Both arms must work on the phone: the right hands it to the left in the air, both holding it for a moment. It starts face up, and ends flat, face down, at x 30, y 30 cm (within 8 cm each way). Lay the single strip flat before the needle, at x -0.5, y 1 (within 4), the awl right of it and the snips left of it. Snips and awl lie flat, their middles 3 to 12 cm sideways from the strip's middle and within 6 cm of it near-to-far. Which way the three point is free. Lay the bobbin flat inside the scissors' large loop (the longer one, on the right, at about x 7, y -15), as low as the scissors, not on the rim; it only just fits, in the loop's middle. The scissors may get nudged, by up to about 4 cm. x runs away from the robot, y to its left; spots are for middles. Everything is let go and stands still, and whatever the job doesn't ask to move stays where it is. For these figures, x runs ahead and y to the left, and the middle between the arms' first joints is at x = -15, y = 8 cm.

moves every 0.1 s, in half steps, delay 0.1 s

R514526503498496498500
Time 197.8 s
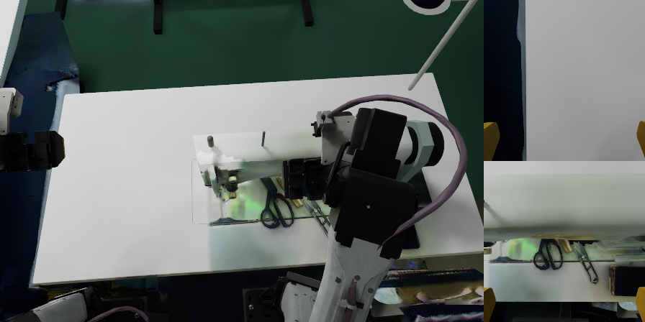C566 R534640308498586550600498509094 L403643320499587549600499505094

R526554505494492496500
R533576510492486496500
R520552505496486496500
R516550499498482496500
R520556497500482496500
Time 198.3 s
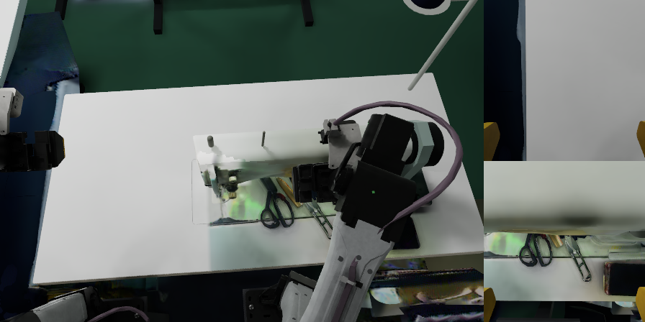C566 R539651310499589545599496511094 L403643320499587549600499505094

R524572493498480496500
R514552495500482496500
R511550487502482496489
R513556481506482494489
R516570473504482496495
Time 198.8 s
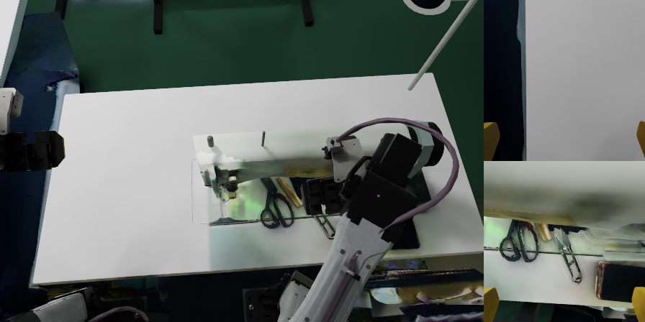C566 R545664307498590543598494517087 L403643320499587549600499505094

R507548480502484496500
R505550484504480498480
R507558484506480496480
R509574476504480496490
R503550486504482498500
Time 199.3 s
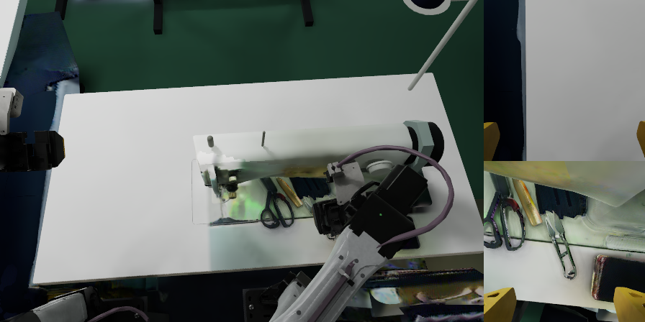C566 R549678302498591542597492523065 L403643320499587549600499505094

R504552494506480498481
R508562502508478498481
R506580498504476500491
R500558498504478502500
R496558498504478502495
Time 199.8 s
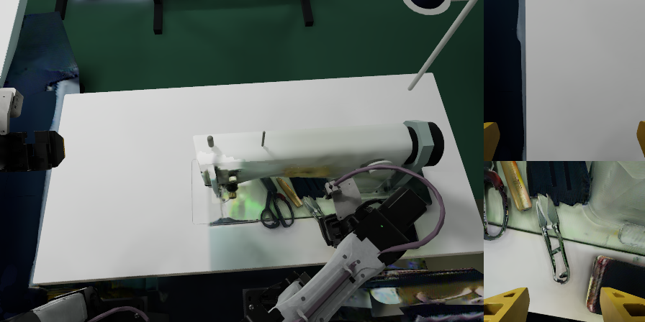C566 R552691300496591542594490532047 L403643320499587549600499505094

R498558500508478500495
R496562500508478500500
R494554500506478502500
R492540500506482502500
R492530504506486502500
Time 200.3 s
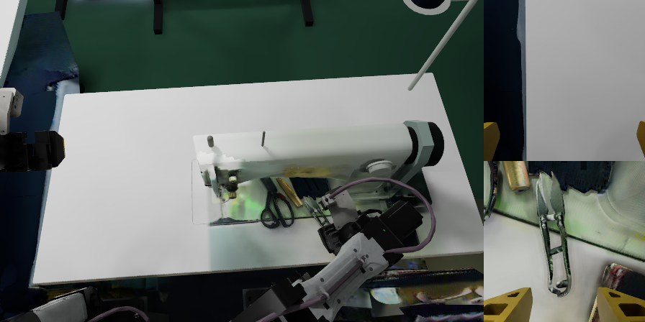C566 R553703299491590542590489542042 L403643320499587549600499505094

R492526508506488504500
R489524509506490504500
R490522507504490506500
R488518507504492506500
R490518507504492506500
